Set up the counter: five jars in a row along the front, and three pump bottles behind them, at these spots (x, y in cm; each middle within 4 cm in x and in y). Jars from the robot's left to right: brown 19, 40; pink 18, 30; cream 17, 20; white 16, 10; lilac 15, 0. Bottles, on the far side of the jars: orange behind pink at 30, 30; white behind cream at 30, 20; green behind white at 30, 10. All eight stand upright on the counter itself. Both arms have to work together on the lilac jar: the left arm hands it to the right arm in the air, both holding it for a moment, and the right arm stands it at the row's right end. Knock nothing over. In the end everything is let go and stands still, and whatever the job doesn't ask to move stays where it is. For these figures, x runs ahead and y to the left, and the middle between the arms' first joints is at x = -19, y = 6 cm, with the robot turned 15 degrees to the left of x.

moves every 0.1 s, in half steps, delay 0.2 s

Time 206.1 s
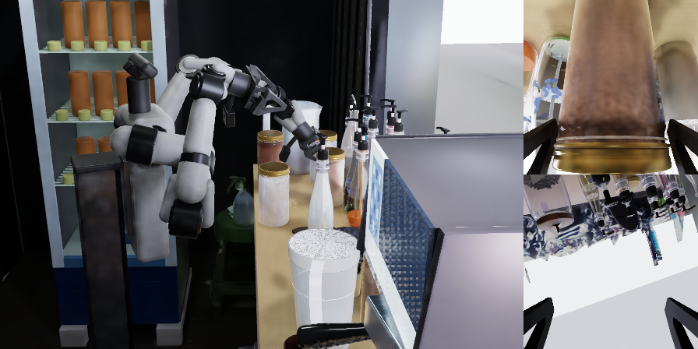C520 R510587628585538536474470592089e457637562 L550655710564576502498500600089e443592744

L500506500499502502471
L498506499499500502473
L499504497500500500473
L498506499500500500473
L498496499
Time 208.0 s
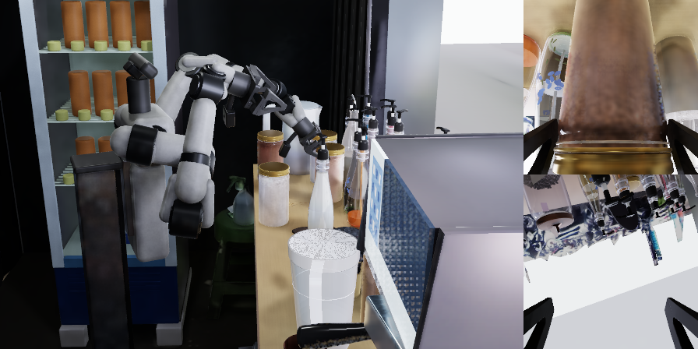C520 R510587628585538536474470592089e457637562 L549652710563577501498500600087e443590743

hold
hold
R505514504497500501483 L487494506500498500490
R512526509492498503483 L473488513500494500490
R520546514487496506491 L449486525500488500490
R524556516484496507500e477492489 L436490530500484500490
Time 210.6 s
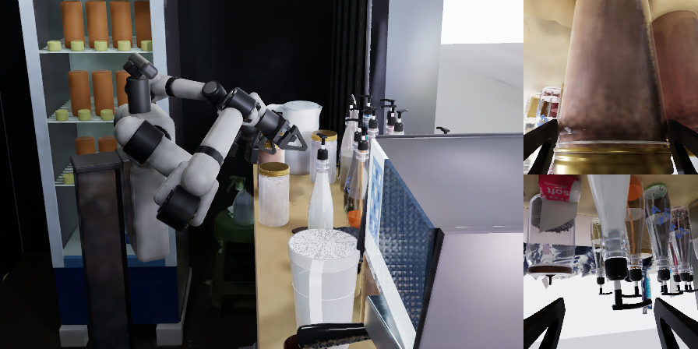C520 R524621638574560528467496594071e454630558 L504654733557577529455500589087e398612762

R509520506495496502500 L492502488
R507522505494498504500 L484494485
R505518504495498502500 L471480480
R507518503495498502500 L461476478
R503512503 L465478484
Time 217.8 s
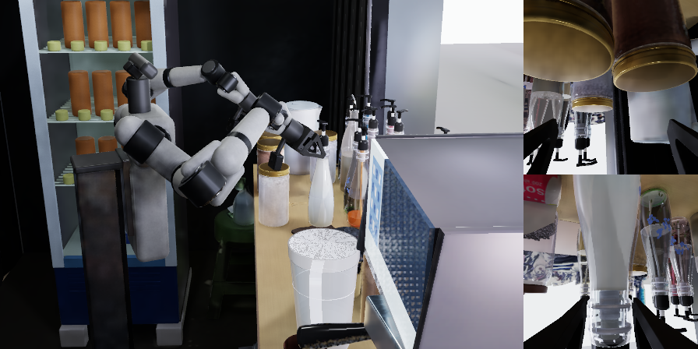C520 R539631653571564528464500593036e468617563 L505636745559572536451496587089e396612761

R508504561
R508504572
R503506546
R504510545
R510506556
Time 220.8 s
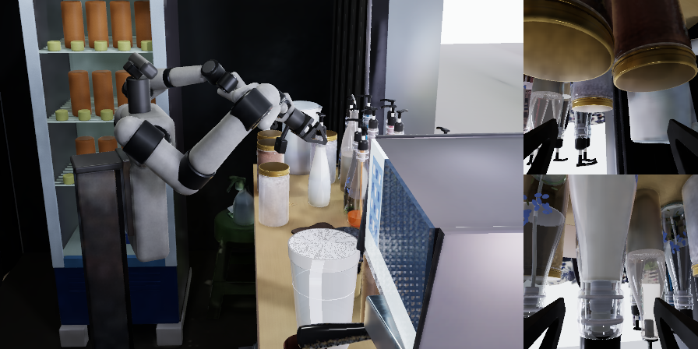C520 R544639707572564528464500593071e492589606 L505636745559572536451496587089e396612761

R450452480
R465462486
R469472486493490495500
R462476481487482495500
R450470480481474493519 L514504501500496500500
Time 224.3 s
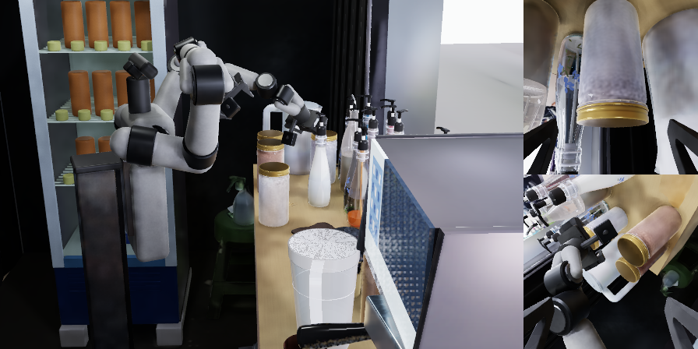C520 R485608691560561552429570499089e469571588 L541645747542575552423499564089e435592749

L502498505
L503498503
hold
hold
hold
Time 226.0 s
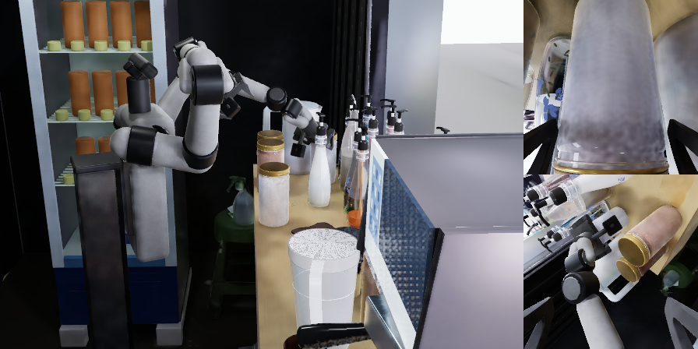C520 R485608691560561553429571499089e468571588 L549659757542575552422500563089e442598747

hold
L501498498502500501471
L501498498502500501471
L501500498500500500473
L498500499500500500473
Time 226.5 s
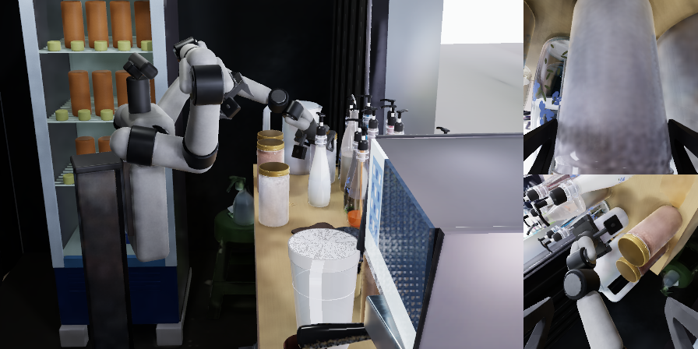C520 R485608691560561553429571499089e468571588 L550660758542574552422500563087e443597747

L498500499500500500473
L500490500
L500482500
L498470499
L499458502
L502460505
L504468506
L504476506
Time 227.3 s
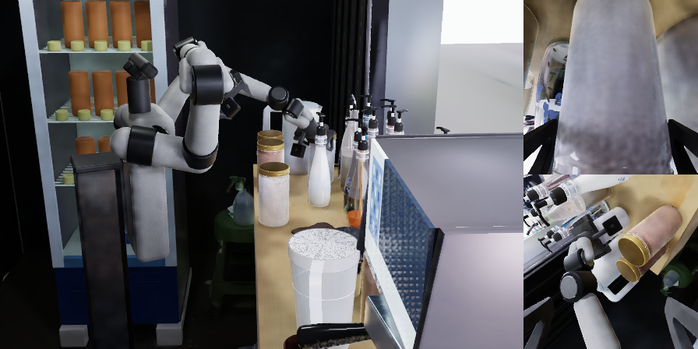C520 R485608691560561553429571499089e468571588 L549659757540576551423499564087e443596746

L505480504
L505480504
L505482504
L503484503
L503488503
L501494503
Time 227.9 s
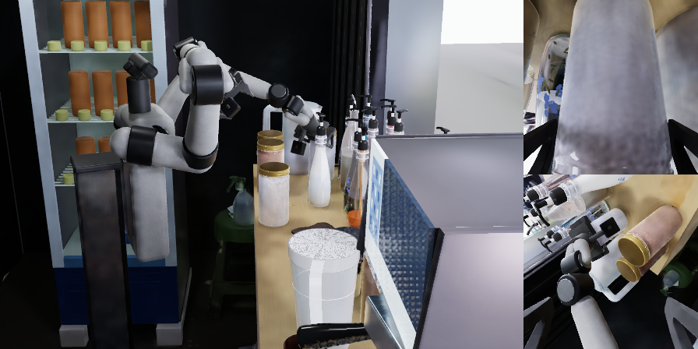C520 R485608691560561553429571499089e468571588 L549657757541576551423499563087e443595746

hold
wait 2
L505486493501506503490
L507472488500510504490
L506454479502520505490
L505446472502528505490
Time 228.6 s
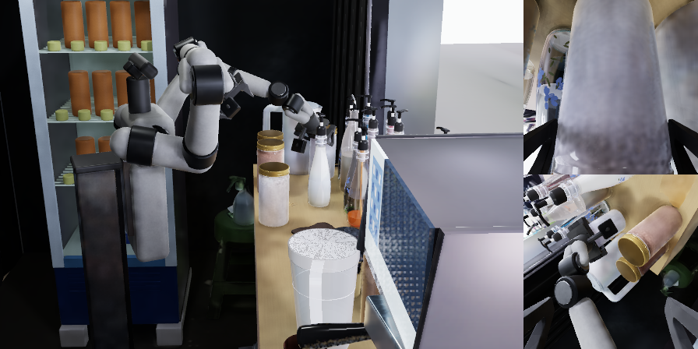C520 R485608691560561553429571499089e468571588 L550654757541576551423499564087e442594746

L498448467504536506490
L491450475507536503490
L483460478508538501490e467494517
L478470474507540503490e466500521
L474482474507540503490
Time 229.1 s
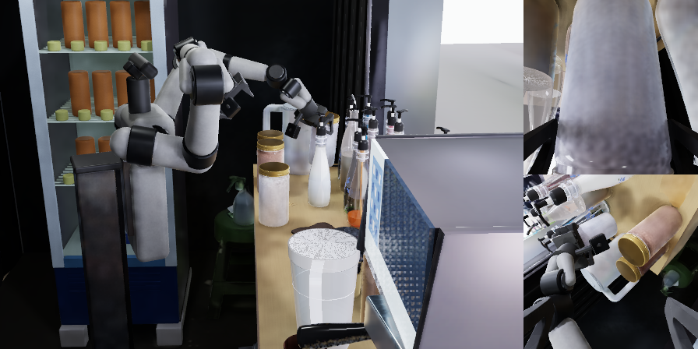C520 R485608691560561553429571499089e468571588 L549641752550575544442491581087e439589746

L470486479510538502490
L469482475511538500490
L472478474511538500490
L471480476511538500490
L469484475509538499490
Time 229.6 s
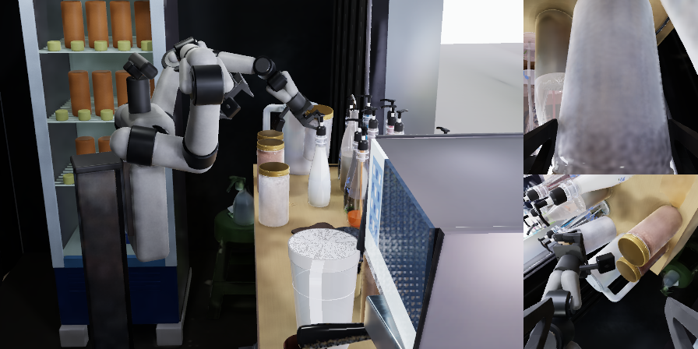C520 R485608691560561553429571499089e468571588 L543636747562572532472482594087e430589751

L467486474510538497490
L467488474512538498490
L467488474512538498490
L467486474510538497490
L467486474510538496490
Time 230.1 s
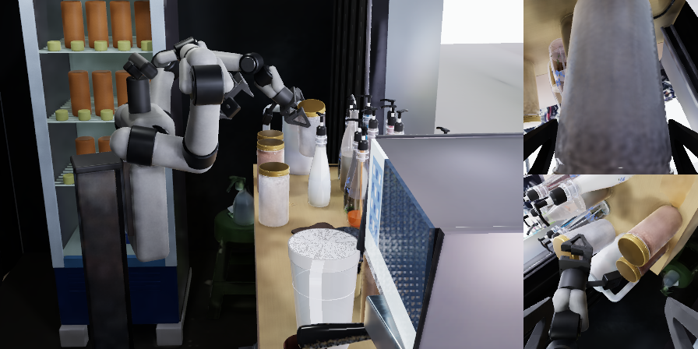C520 R485608691560561553429571499089e468571588 L536630741572567518503471596087e421591755

L467488474510538496490
L468490472510536496490
L469488470511538494490
L469486470509538493490
L469486470509538493490
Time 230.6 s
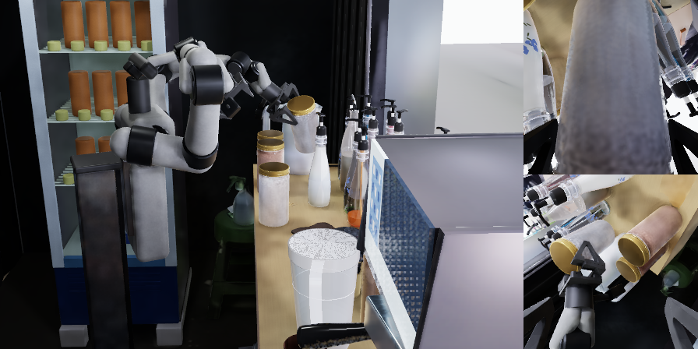C520 R485608691560561553429571499089e468571588 L529626736578562501531460587087e412595758

L469488470510536491490
L467490470509536493490
L464492471509538493490
L464494471509538493490
L463482468510538491490
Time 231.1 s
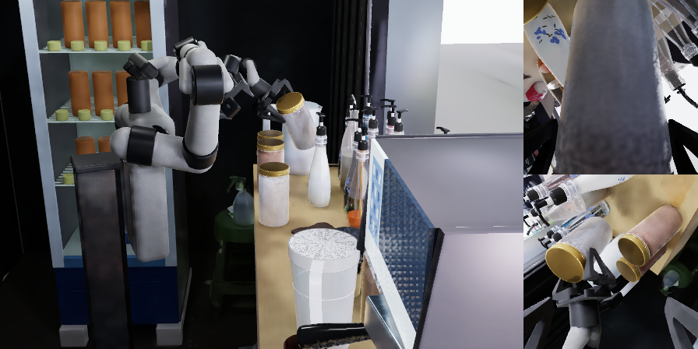C520 R485608691560561553429571499089e468571588 L522622729580557480553450569087e405597759

L460456454513544484490e468332425
L453454451516546483490e479326397
L445472454516546487490e493348387
L448488462516540491490
L458502470513536494490
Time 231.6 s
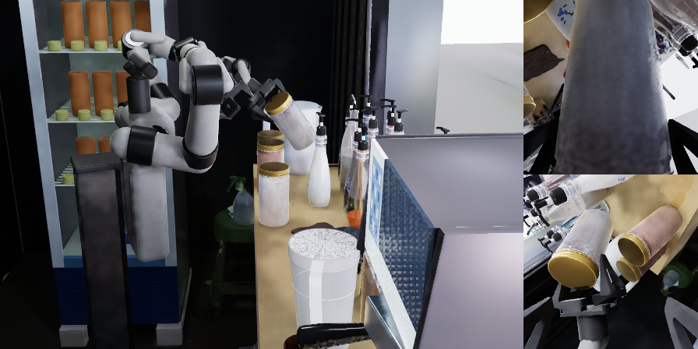C520 R485608691560561553429571499089e468571588 L514620722575551458566441546087e399572750

L457516472510534497490e516470465
L462518472509532499490
L477510482504520500490
L484512487503514499490
L484514487503514499490e520482476
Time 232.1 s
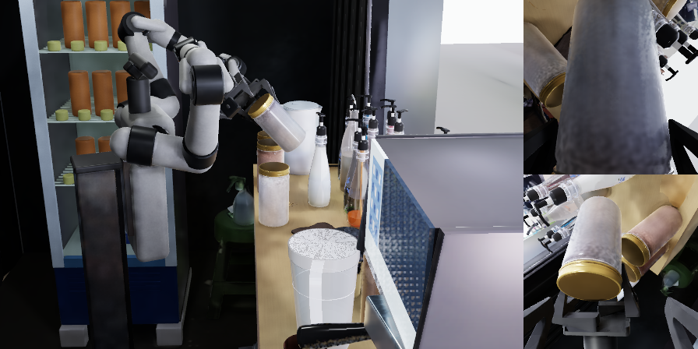C520 R485608691560561553429571499089e468571588 L504619712562552441572432516087e401559737

L484514485500512500490e528476468
L491512494502508501490
L496510499500504500490
L497508497498504499490e521488480
L496506490498506499490e525484475
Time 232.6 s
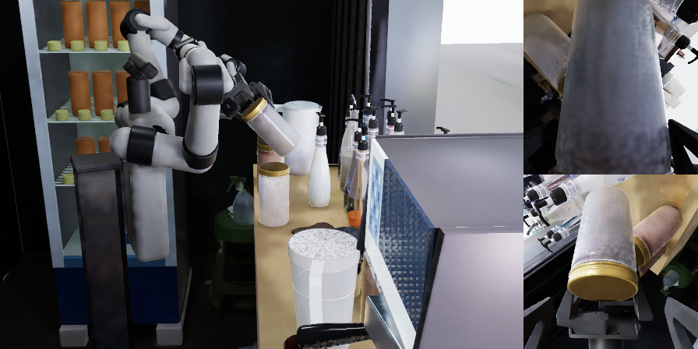C520 R485608691560561553429571499089e468571588 L500621708555553435572431504087e404556733

L496512494502506501490
L499510497500504500490
L501504498
Le509496493
L504500501e509496493
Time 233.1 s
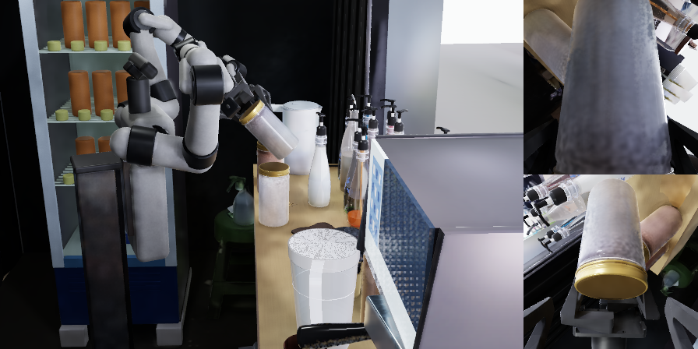C520 R485608691560561553429571499089e468571588 L498623706551554433572430499087e407554731

L505504504
L504504506
L504502506
L505502504
L503502503
hold
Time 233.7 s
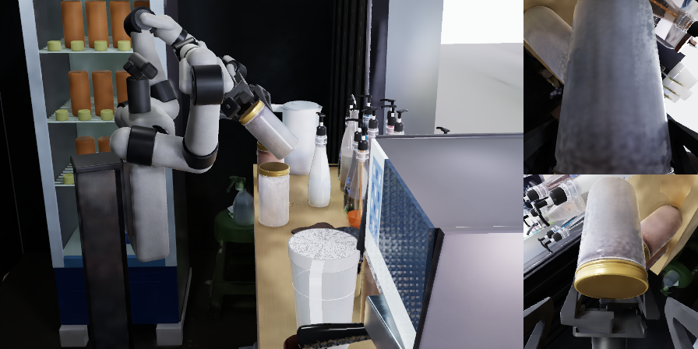C520 R485608691560561553429571499089e468571588 L498623705551553432572430499087e408554730

hold
hold
hold
R506508507
R514516514
R527532524
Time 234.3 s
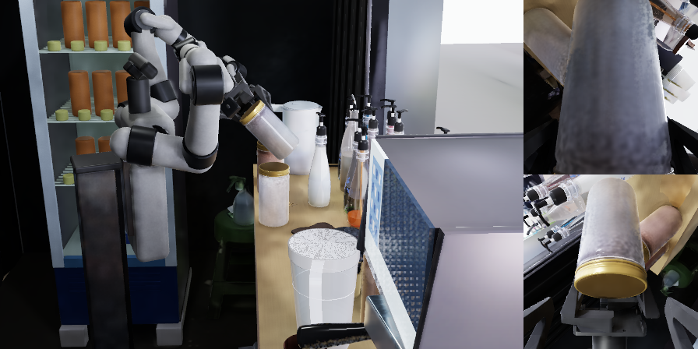C520 R485608691560560553429571500089e469571589 L498623706551553432572430500087e408554730

R534544529
R524534520
R519526518
R520522519
R523524518
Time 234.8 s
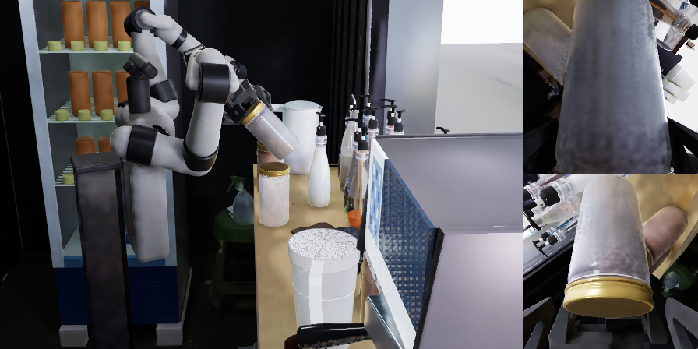C520 R490614696559561553429570499089e472570592 L498623706551553432572430500087e408554730

R514516512
R513512512
R513512512
R513512512
R510510508
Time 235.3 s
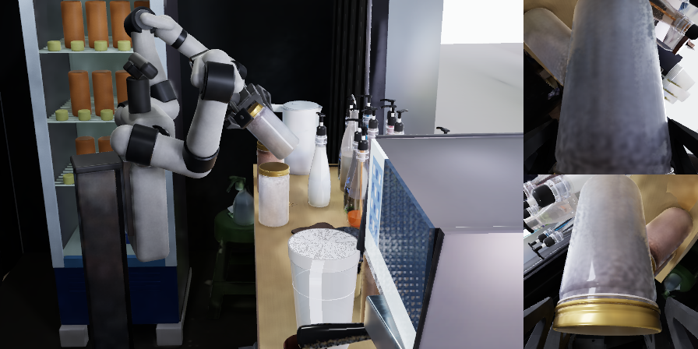C520 R494618699560561553429571499089e474570595 L498623706551553432572430500087e408554730

R508510507
R509510510
R509510510
R507508509
R504506506
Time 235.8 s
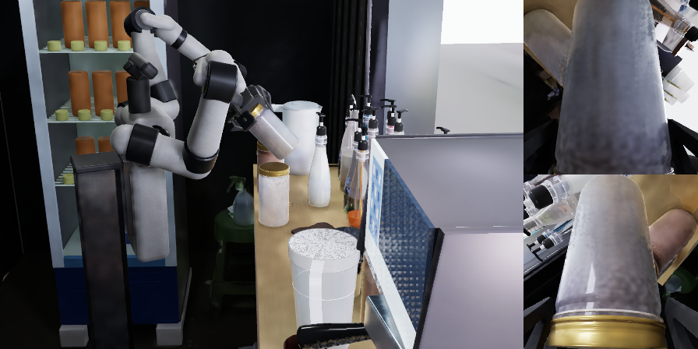C520 R496620701560561552430571499089e475571597 L499623706552553433572430501087e408554730

R502504505
R501504503501500503471
R501504503501500503471
R501502503502500501474
R501502503502500501474
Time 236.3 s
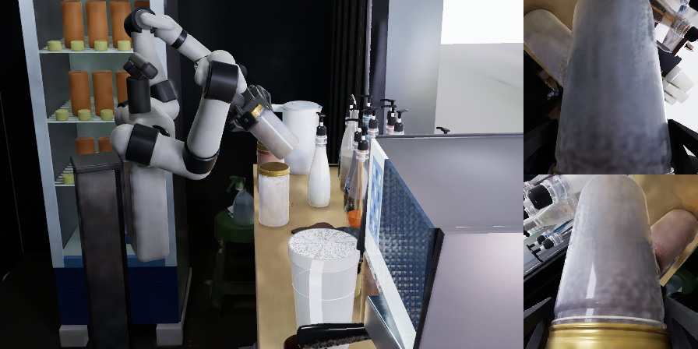C520 R496621701560560552430571499087e476571598 L499623707552553433572430501087e408554730

R499502502501500503474
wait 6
L499498497500502500514
hold
hold
hold
hold
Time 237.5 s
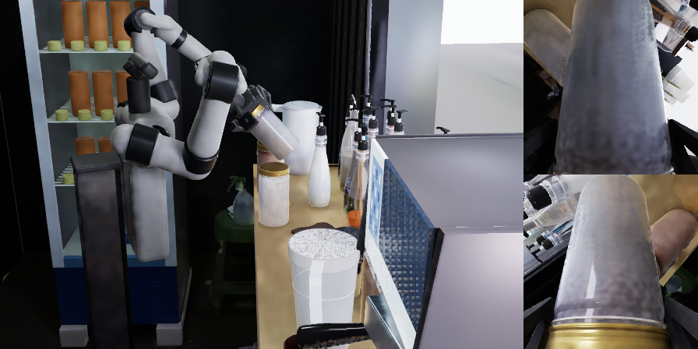C520 R497621701560561552429571499087e476571598 L498623706552552432572430501089e408554730

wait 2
L493494512
L487486523
L477474536
L471472545e486486477
L474476548503500499500e495488481
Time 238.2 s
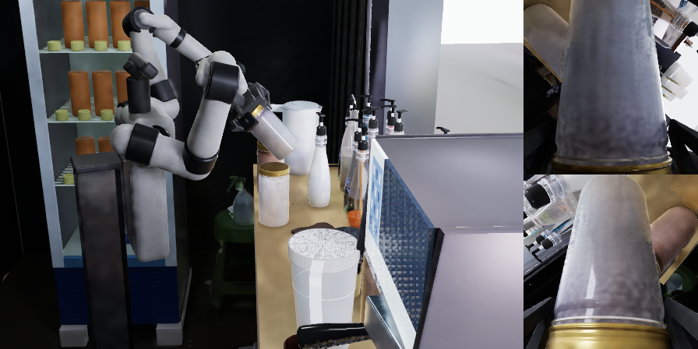C520 R497621702559560553429570500087e476571598 L497621708551551431572430501090e406554730

L481486548503500499500
R510498487502502501490 L486496546500500500500
R520494476504504501490 L487500542498502499500
R537484457509508504490 L490502537e517504505
R546480445512512507490e510562437 L490508535499502502500e522502500
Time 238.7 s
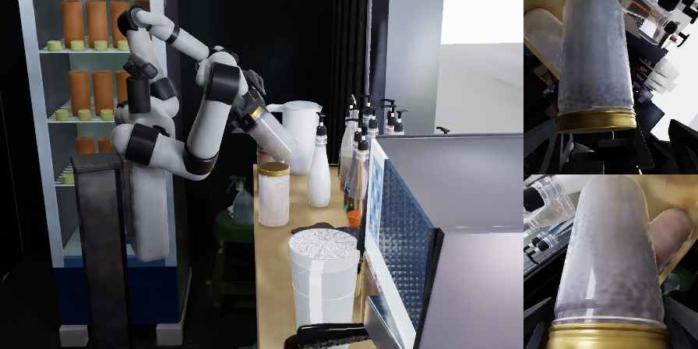C520 R496622701558562553427569499087e477573596 L493613718554547430568427503090e404553728

R537482455510510506490e509556450 L494512526
R535482456512510507490 L496510522499498502500
R538474448514510508490 L494508519
R547474437514514508490 L494508521499500502500
R532484459509510504490 L494510515
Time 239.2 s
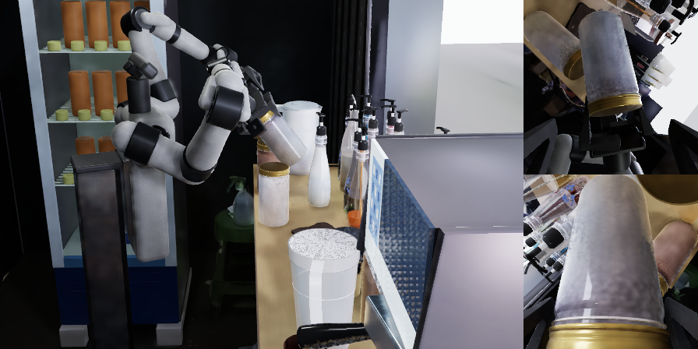C520 R505621689557563552422562510087e478584585 L492611723554545429567425503090e406554730

R526490457507510505490 L494512515
R529490445510510508490 L493512517
R539486429513514512490 L492510520501500503500
R527490455508510507490 L492512514
R519496454507512509490 L495512513
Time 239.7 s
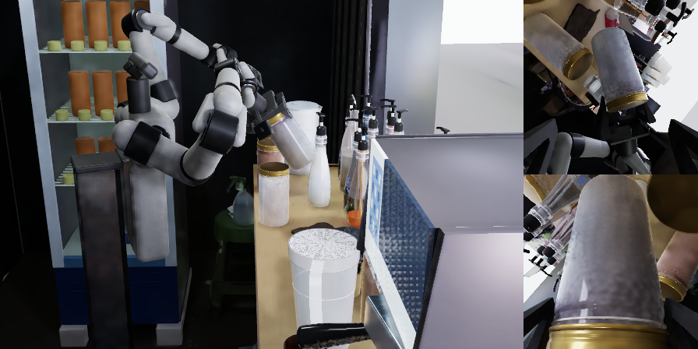C520 R512618676557564552419555521087e475594574 L492610726554544428566425504090e406555731

R520494444510514513490 L494512515500500504500
R525498426510518517490 L493512517
R522510429512520520490 L493512512
R512520432511522522490 L494514509
R507516449510516517490 L495512507
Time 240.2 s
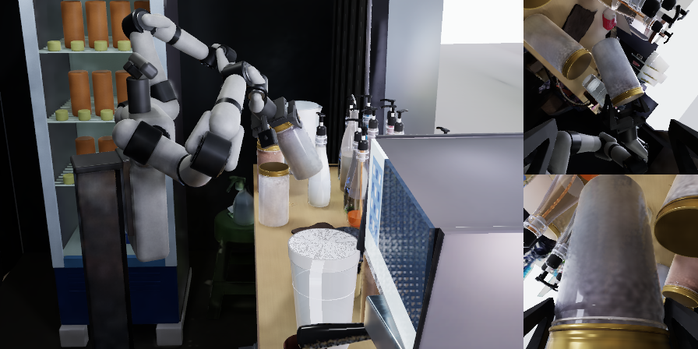C520 R517620662554569548416543533087e471605567 L491610728554542427565424504090e406556732

R500526457509518516490 L495512507
R489540457509520521490 L493514506
R489534468508516518490 L493514506
R488538476508516518490 L496510505
R480546479507520520490 L497508503
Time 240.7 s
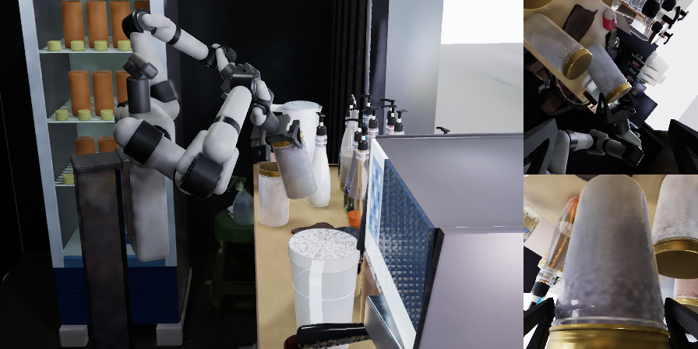C520 R516629650548576545416525548087e466615562 L491610729554542428565425505090e406556733

R480542481506516517490 L499506502
R479546487504516517490
R473554493505518519490
R473550498506518517490
R479546498503514514490
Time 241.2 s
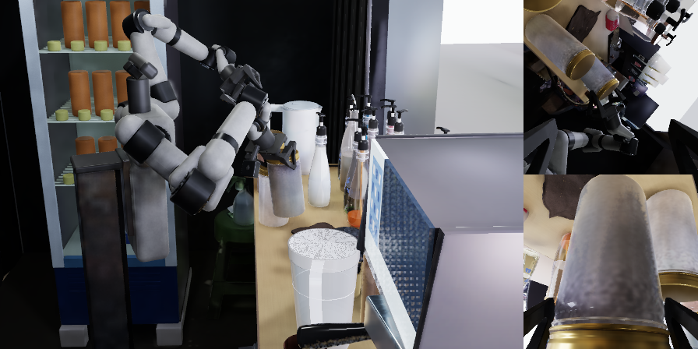C520 R511640646542581541421511560087e461623560 L491611729554543427566425505090e406556733

R487538501503510510490
R488534502503508508490
R491528501504508506490
R496522500503506503490
R500518500
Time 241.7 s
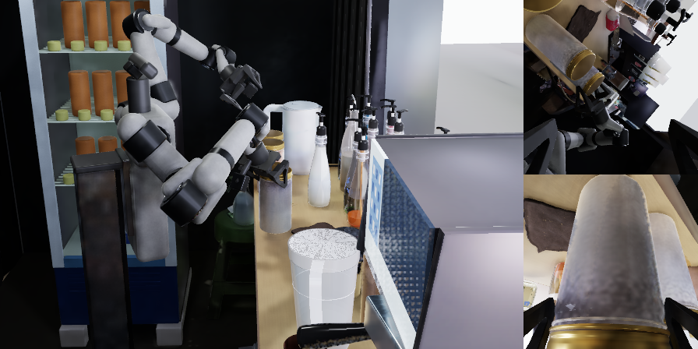C520 R506651646537584539426501567087e457628559 L490611729554543427566425504090e406556733

R504514500
R502512501
R501510503
R499512502
R501512503
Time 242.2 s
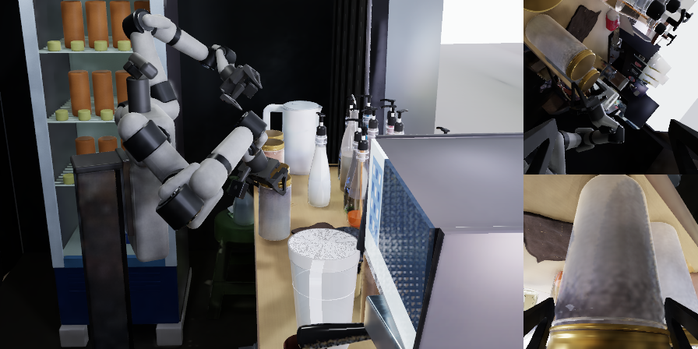C520 R506655645537584538428501569087e455630558 L490611729554543427566425504090e406556733

R502508501
R502502501502500501514
hold
hold
hold
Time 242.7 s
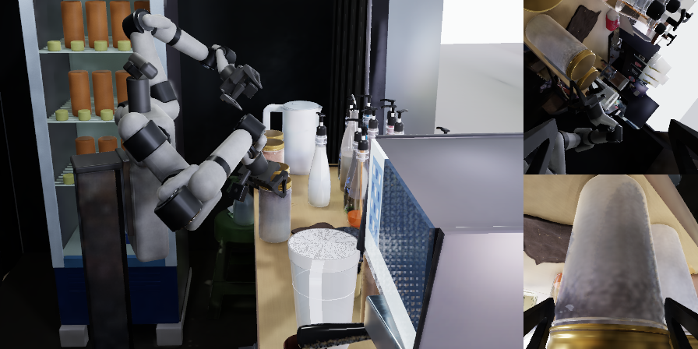C520 R506657645538584539428500569087e454631558 L490611729554543428566425504090e406556733

hold
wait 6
R495490496
R489478489
R481462484
R479448477
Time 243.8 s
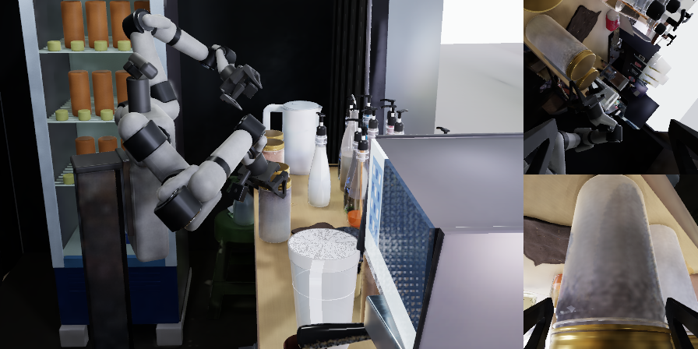C520 R505656645537584539428499569089e453631558 L491611729554543428566425504090e406556733

R493448484501502496500
R509456493504502495500
R536464506507502492483
R553468519510500487483
R543480517506502490491
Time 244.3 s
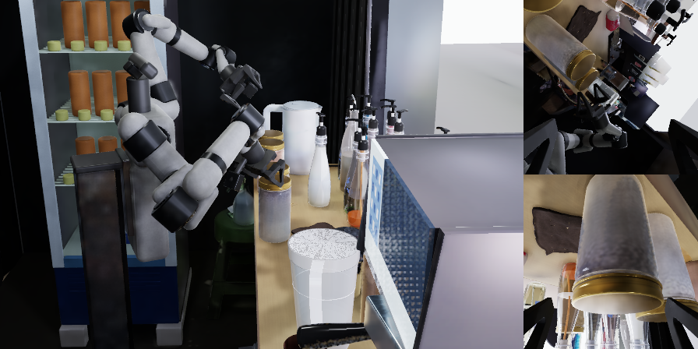C520 R505646642539583540429499571085e453630558 L491611729554543428566425504090e406556733

R542480519507502492500
R556478522510502491500
R568472525512504487500
R538480519507500492500
R538484517507500492500
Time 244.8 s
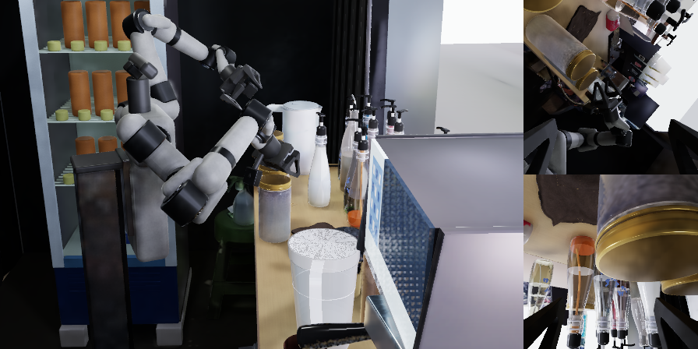C520 R518641646548575545432500573071e458627559 L491611729554543428566425504090e406556733

R554480522509502488500
R568474525510504487500
R539482520506502491500
R539484520507502492500
R555482524511502489500
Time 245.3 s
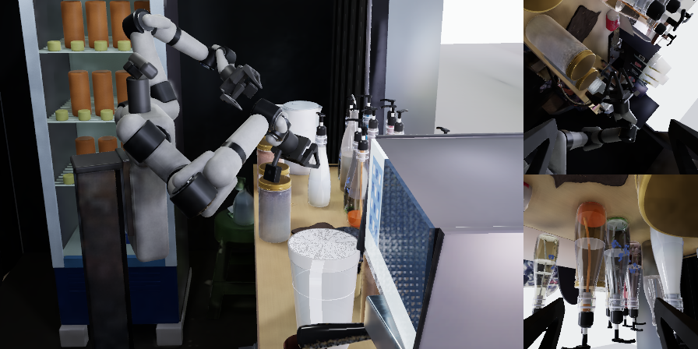C520 R531637650556567549434501575071e462623560 L491611729554543428566425504090e406556733

R567482527512504487500
R538490519506502491500
R535498520506502491500
R542498523510504491500
R544500524510504491500
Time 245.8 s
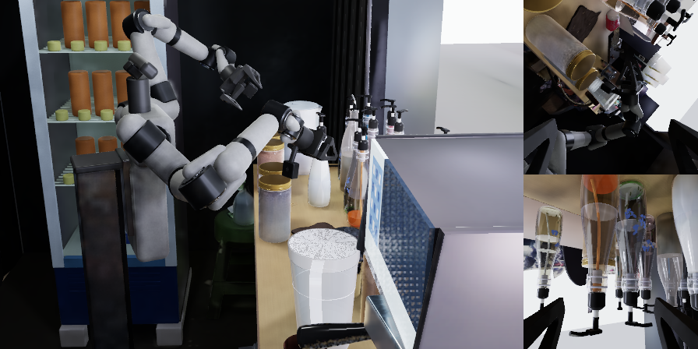C520 R544632655564557551436502577071e467620562 L491611729554543428566425504090e406556733

R533500520507502492500e516480504
R525500514504502495500e512480503
R513484516504500491500
R515474517506500490500
R512498513504500495500
